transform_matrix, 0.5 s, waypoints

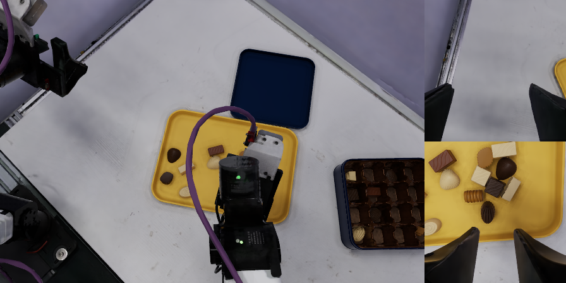R 352 21 97, 51 25 -82, 43 -90 -1, 39. L 293 421 223, 84 17 -51, 20 -98 0, 86. Camera 247 -6 762, 19 20 -96, 68 -73 -2
right matrix: 0.745 0.428 0.512 0.352 0.345 -0.904 0.253 0.021 0.571 -0.012 -0.821 0.097; gripper: 0.039
left matrix: 0.503 0.203 0.840 0.293 0.106 -0.979 0.173 0.421 0.858 0.002 -0.514 0.223; gripper: 0.086

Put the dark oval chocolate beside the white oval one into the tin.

right matrix: 0.746 0.413 0.522 0.349 0.339 -0.911 0.237 0.038 0.573 0.001 -0.819 0.073; gripper: 0.033
left matrix: 0.507 0.197 0.839 0.292 0.103 -0.980 0.168 0.420 0.856 0.001 -0.518 0.222
